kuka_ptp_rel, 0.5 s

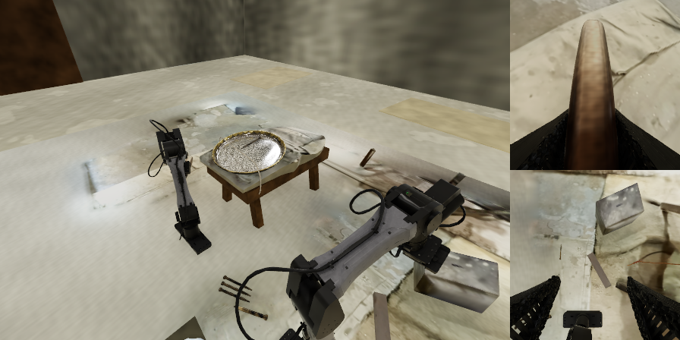R joints -14 76 99 -84 -5 -13, 272 -360 322, 49 -2 -87, -1 -100 2, 94. L joints 71 116 65 -1 17 15, 210 745 26, 49 44 -75, 73 -68 8, 49. Camera -287 -409 847, 55 62 -56, 74 -67 0

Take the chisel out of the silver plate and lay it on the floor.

L: PTP_REL {A1 -0.03, A2 0.11, A3 0.26, A4 -0.43, A5 -0.09, A6 -0.03}
L: GRIP(85.9)
